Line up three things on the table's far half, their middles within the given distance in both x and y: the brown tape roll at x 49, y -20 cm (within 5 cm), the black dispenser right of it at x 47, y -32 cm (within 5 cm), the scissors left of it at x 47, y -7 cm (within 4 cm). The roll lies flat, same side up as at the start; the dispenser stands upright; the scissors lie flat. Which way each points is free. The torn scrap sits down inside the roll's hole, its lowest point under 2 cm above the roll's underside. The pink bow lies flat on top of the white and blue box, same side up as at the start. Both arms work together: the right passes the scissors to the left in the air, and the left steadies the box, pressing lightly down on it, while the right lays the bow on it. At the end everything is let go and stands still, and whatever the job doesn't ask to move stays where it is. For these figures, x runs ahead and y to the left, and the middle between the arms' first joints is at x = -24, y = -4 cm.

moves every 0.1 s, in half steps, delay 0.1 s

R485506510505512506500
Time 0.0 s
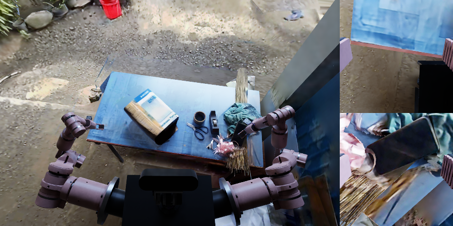C561 R613774374501596529576481563081e642745327 L390775377499596529600501500081e366748329

R470514517510522512500 L497496503
R454524525511522514500e483524480 L497496503
R441530533511522514500e479524484
R429536540511522514500
R417540548511524514500
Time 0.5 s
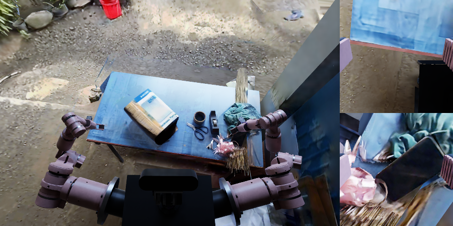C561 R603779382498592540589484543081e636751323 L390775377499596528600501500081e366748329

R416540546511524514496
R418538545513522515500
R428534536510522515495
R439530530510522515500
R454522523511524514500
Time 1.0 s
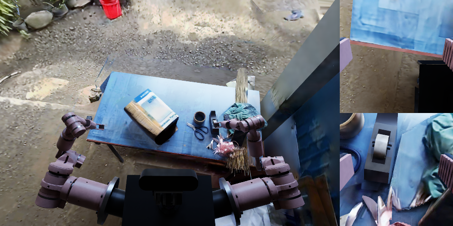C561 R582788396496585553598494517076e619760317 L390775377499596529600501500081e366748329

R465518514511524514500
R478510505506512508500
R491506495
R496500498
R496500498
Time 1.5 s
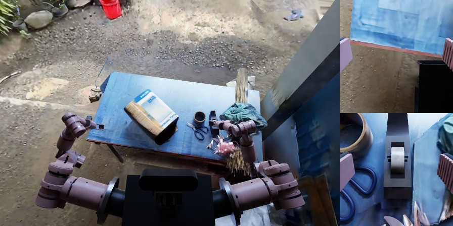C561 R578791398497582558600500506076e613764311 L390775377499596529600501500081e366748329

R496502498
R496502498
hold
R500516503
R501534504
R502552506
R503564510
R501564514
R500556518
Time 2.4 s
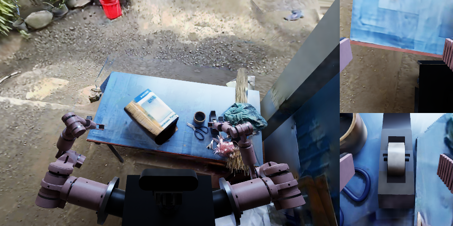C561 R579804401497582558600500506076e614765307 L390775377499596529600501500081e366748329

R498546520
R498538520
R497530518
R498526517
R499516508500500500460
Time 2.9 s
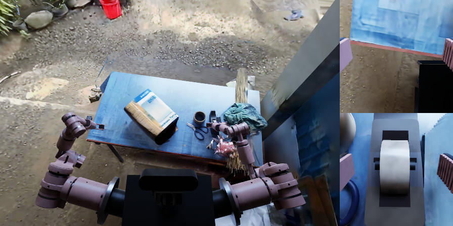C561 R578813406497582557600500506076e613766306 L390775377499596529600501500081e366748329

R498504501500500500460
R497500500500500500460
R499502498500500500460
R499500498500500500460
R499500498498500501460
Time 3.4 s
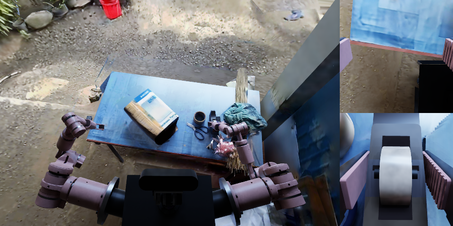C561 R578813408497581558600499506047e613766306 L390775377499596529600501500081e366748329

hold
hold
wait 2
R500484500
R501466502
R498464525500496500490
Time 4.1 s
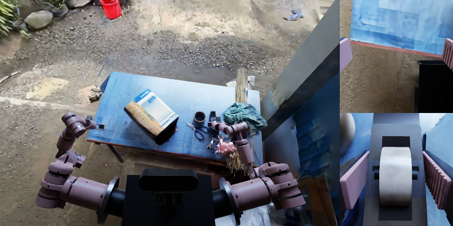C561 R578812406497583556600500506047e612765309 L390775377499596529600501500081e366748329

R495464548503494500490
R493478573503494500490
R491490593500494500490
R490492607500494500490
R489492613501494502490
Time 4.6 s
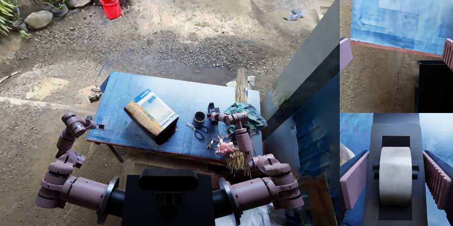C561 R576808423494583556599499512047e610759321 L390775377499596529600501500081e366748329

R490490607501494502490
R491494599500494500490
R491498583500494500490
R489498571501494502490
R493514545
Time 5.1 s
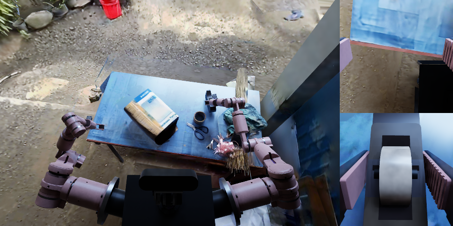C561 R575808449491582556598498518047e602744339 L390775377499596529600501500081e366748329

R497528521
R498528507
R498524501
R498512501500500500520
R498502501500500500519
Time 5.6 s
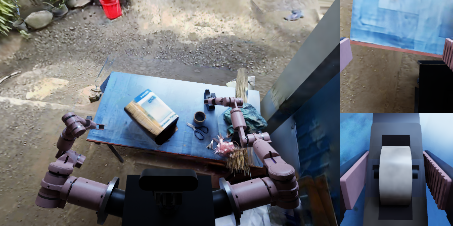C561 R574813453490582557598499519048e599739343 L390775377499596529600501500081e366748329

R498498501500500500517
R500498500500500500505
hold
hold
hold
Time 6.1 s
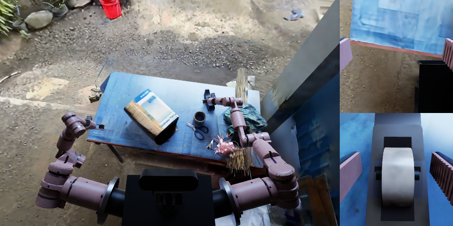C561 R574813454490582557598499519065e600740342 L390775377499596529600501500081e366747329

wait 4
R501484492 L517494504504510499500
R503468482 L533488509509520495500
R507450474 L551480515511522494492e485484510
R509438467 L564474517509522495492e487474521
R498436447496494498500 L577468522510524497489
R487438428493490495500 L593466527510524497494
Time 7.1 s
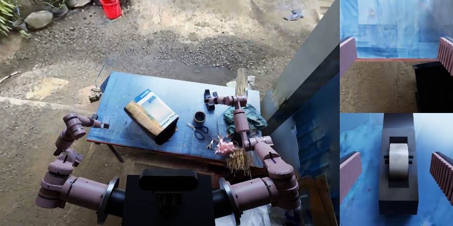C561 R574801446489582556598499519065e603744339 L403770380509593535598498482074e366744332

R467466410484480490496 L605466530510524497493
R452494397477470485500 L611464530512522495495e538468546
R446500394476468486494 L614468531511522494493e540468542
R443500394474468485500 L611472530509524495495
R445500402474468485494 L614476531510524497493
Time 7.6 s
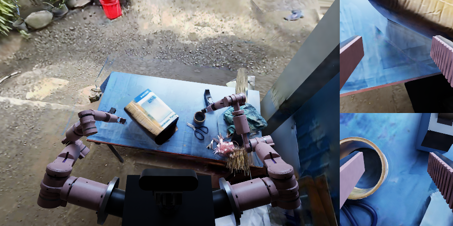C561 R564796419489593536591495541060e604744339 L431761388521589541592496461063e376738343

R449500410476468486500 L614478531512524495495
R460500424474468485494 L607484529511524494492
R466500437474468485500 L597488526509522495495
R475498454474470485494 L582492521510522497493
R481498464474468485500 L569494518510522497495
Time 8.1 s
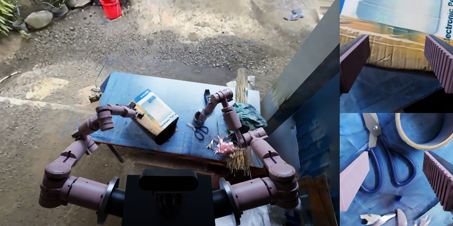C561 R553797398496599509573497568052e595737343 L459757396534583543581497442053e388734349

R489498483486482493500 L550496513509522495493
R495498497 L536496509509522495495
L515500506506512498500
hold
hold
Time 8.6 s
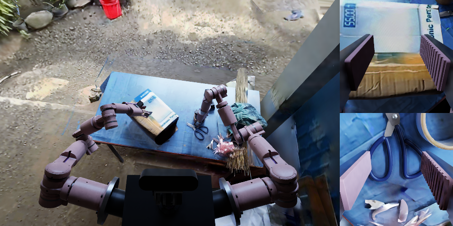C561 R551797395500600501565500576049e590732345 L470756398544579543570499429046e389734349

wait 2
R509516495
R517534489
R523556481
R528568477
R525566480
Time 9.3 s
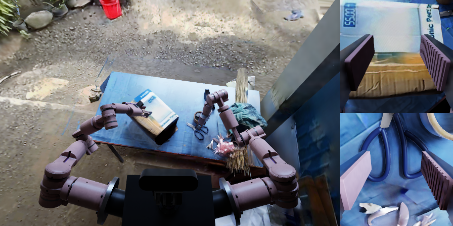C561 R555807391500600501565499576049e593737342 L470756398544579543570499429046e389734349

R517560486
R508546494
R503534497
R502518499499500498460
R500504500499500498460
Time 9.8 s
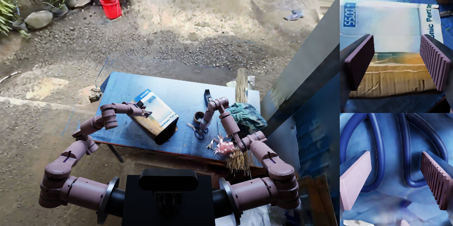C561 R558817390500600501565499576044e596743339 L470756398544579543570499429046e389734349

R499500498500500500463
R499502498500500500481
R500502500500500500484
R502500499500500500484
R500500497500500500484
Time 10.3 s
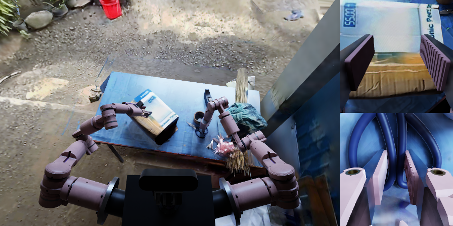C561 R558817391501600501565499576017e596742339 L470756398544579543570499429046e389734349

hold
hold
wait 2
R500482500500482500490 L516502492500512500500
R500462500500464500490 L531502485499522498500
R496438501500462500490 L546502477500524497500
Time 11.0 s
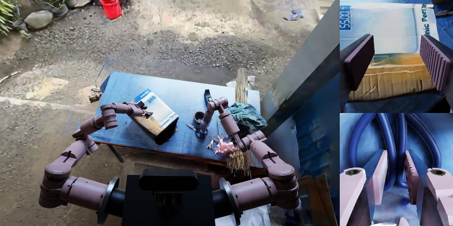C561 R557814389500600500554500584017e596741340 L473756396548579539564499423046e390734349

R493422498500462500490 L558502473502526499500
R482404491501460502490 L573506463500528500500
R472392485501462502490 L583504460500526497500
R459396479503464500490 L594504456500526497500
R453402474502464499490 L600506454500526500500
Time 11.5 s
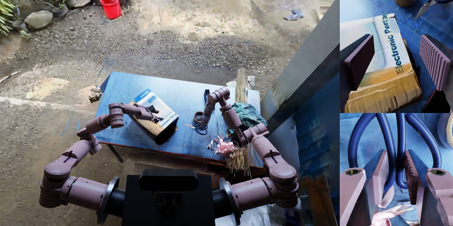C561 R553792386500600500525500597017e596733346 L490757388557578528546499411046e396733350

R458418475500466500490 L594504454500526500500
R464432478501468502490 L584504457502528499500
R473452483501468502490 L570502465502528499500
R478464489500468500490 L558502473499526498500
R491482495500484500490 L543500480499526498500
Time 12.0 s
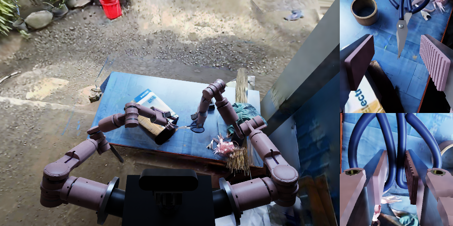C561 R544773380500600501490499600017e589723349 L514759377563577511519499402046e409730351

R497494500 L531500485502524499500
L516500492502512499500
L505500496
hold
hold
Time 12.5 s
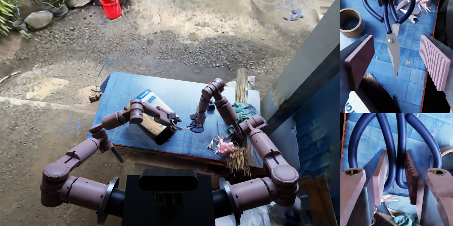C561 R543772380500600501488499599017e589722350 L518759375564577505508500400046e412727351

L507512505500502500500
L512524508500504500500
L520536509
L526544510498504501500
L525542505
L525536502
